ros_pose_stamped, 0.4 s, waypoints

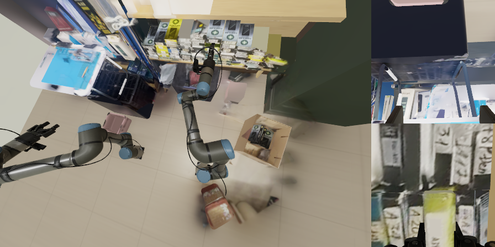R 864 -262 614, 100 1 0, 0 1 100, 31. L 155 755 577, 83 1 -56, 1 100 3, 87. Camera 244 -306 1184, 17 17 -97, 23 -97 -13
right_pose: {position: {x: 0.8637, y: -0.2624, z: 0.6139}, orientation: {x: 0.497, y: 0.502, z: 0.501, w: 0.501}}
right_gripper: {position: 0.0315}
left_pose: {position: {x: 0.1548, y: 0.7547, z: 0.5771}, orientation: {x: 0.012, y: 0.883, z: 0.010, w: 0.470}}
left_gripper: {position: 0.0870}

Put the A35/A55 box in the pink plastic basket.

right_pose: {position: {x: 0.8293, y: -0.2635, z: 0.6249}, orientation: {x: 0.504, y: 0.506, z: 0.496, w: 0.493}}
right_gripper: {position: 0.0001}
